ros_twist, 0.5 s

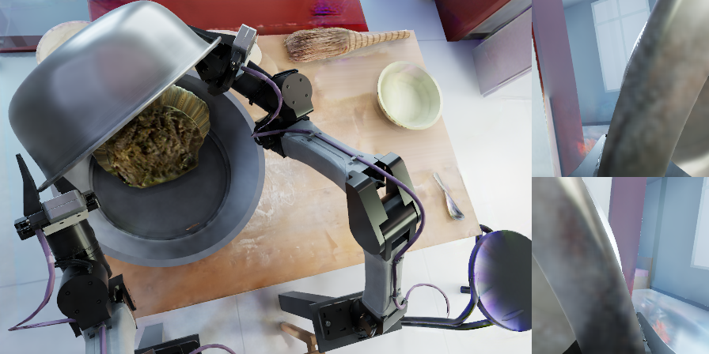R 530 84 303, 49 80 35, 83 -55 11, 18. L 354 318 310, 89 23 39, 30 -94 -14, 18. Camera 177 174 860, 18 -29 -94, -20 -95 25

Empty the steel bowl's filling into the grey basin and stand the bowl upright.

right_twist: {linear: {x: -0.001, y: 0.000, z: 0.002}, angular: {x: 0.00, y: 0.00, z: 0.00}}
right_gripper: {position: 0.000}
left_twist: {linear: {x: 0.001, y: 0.000, z: 0.000}, angular: {x: 0.00, y: -0.01, z: 0.00}}
left_gripper: {position: 0.000}
